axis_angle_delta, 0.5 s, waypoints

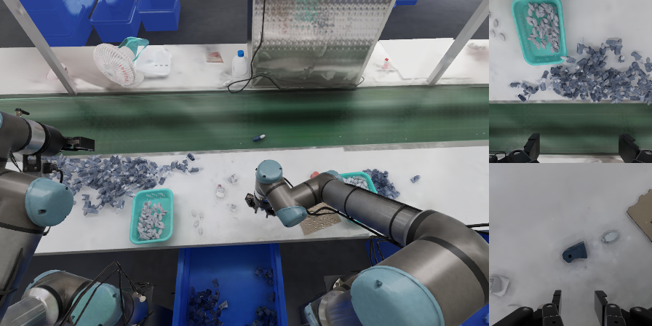R 310 -99 73, 0 0 -100, -44 -90 0, 41. L 381 440 428, 48 -1 -88, 2 100 -1, 88. Camera -93 -2 1047, 54 -4 -84, -5 -100 1

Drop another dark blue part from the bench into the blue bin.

right position: 16.1 -17.2 1.8; rotation: 0.01 0.02 -1.00 19.2; gripper: 4.0
